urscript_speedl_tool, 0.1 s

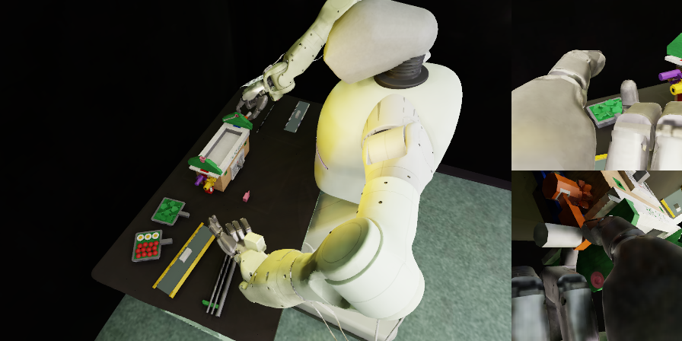R -38 708 895, -24 85 -47, 90 1 -44, 13, tips -28 -86 195, -26 -104 195, -15 -76 100, 4 -80 92, 22 -87 79. L -122 672 391, -64 -44 63, 10 76 64, 30, tips -34 85 195, -32 122 194, -12 79 98, 5 80 91, 24 86 80. Camera 863, 0 76 65, 100 0 0

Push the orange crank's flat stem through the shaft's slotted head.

speedl(in_tool([0.008, -0.001, 0.010, 0.00, 0.00, 0.00]), a=5) # right
rq_move(255) # right
set_thumb([0.000, 0.000, 0.000]) # right
set_index([0.000, 0.000, 0.000]) # right
set_middle([0.000, 0.000, 0.000]) # right
set_ring([0.000, 0.000, 0.000]) # right
set_little([0.000, 0.000, 0.000]) # right
speedl(in_tool([0.000, 0.000, 0.000, 0.00, 0.00, 0.00]), a=5) # left
rq_move(171) # left
set_thumb([0.000, 0.000, 0.000]) # left
set_index([0.000, 0.000, 0.000]) # left
set_middle([0.000, 0.000, 0.000]) # left
set_ring([0.000, 0.000, 0.000]) # left
set_little([0.000, 0.000, 0.000]) # left
